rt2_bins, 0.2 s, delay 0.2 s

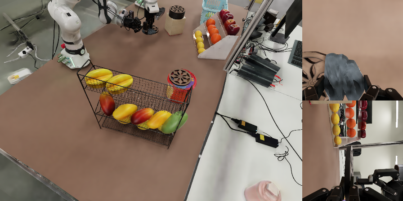R 266 -58 141, 100 7 0, 0 0 100, 10. L 341 -121 169, 0 0 -100, 6 -100 0, 75. Camera 855 -1143 871, -23 54 -81, 88 47 6

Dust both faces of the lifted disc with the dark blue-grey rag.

0 128 128 128 128 128 128 255 127 131 110 128 128 128 151
